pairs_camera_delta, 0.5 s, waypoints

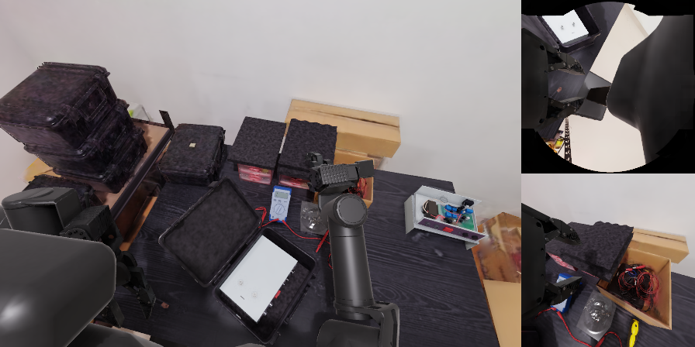R 169 -4 827, -7 -7 100, 12 99 8, 79. L -287 328 549, 19 93 30, -97 23 -9, 59. Camera 861, 0 -59 -81

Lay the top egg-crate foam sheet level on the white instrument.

R: position x=+1 y=-10 z=+9 rotation rx=-2.9 ry=+1.2 rz=+2.8 grip=-1 | L: position x=-6 y=+1 z=-1 rotation rx=-0.2 ry=+0.3 rz=-0.3 grip=-1
